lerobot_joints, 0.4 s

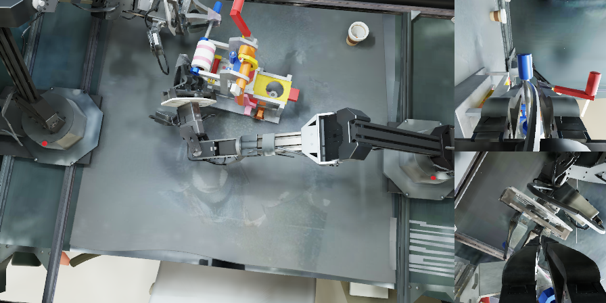R joints 4 60 -35 -101 81 -13, 162 155 140, 95 31 10, -27 59 76, 0. L joints 60 20 34 -106 77 -125, 255 86 162, -19 -98 -1, 0 -1 100, 11. Camera -196 22 919, 19 1 -98, 9 -100 1
{"right_j1.pos": 4.0, "right_j2.pos": 60.2, "right_j3.pos": -35.3, "right_j4.pos": -100.8, "right_j5.pos": 80.8, "right_j6.pos": -12.6, "right_grip.pos": 0, "left_j1.pos": 60.4, "left_j2.pos": 20.4, "left_j3.pos": 34.0, "left_j4.pos": -105.7, "left_j5.pos": 77.2, "left_j6.pos": -124.6, "left_grip.pos": 19}

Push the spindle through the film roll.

{"right_j1.pos": 3.8, "right_j2.pos": 60.6, "right_j3.pos": -36.0, "right_j4.pos": -100.5, "right_j5.pos": 81.1, "right_j6.pos": -13.1, "right_grip.pos": 0, "left_j1.pos": 59.9, "left_j2.pos": 18.8, "left_j3.pos": 36.9, "left_j4.pos": -107.0, "left_j5.pos": 77.1, "left_j6.pos": -123.1, "left_grip.pos": 17}
